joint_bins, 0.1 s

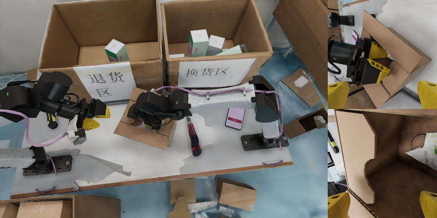R joints 80 118 99 -31 5 96, 111 59 139, 20 62 -76, -23 -73 -65, 73. L joints -64 68 70 -52 25 105, 73 173 259, -12 -72 -69, -8 70 -71, 73. Camera -205 -24 865, 44 -3 -90, -11 -99 -2

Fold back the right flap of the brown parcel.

128 130 128 129 128 128 199 128 128 128 128 129 128 200
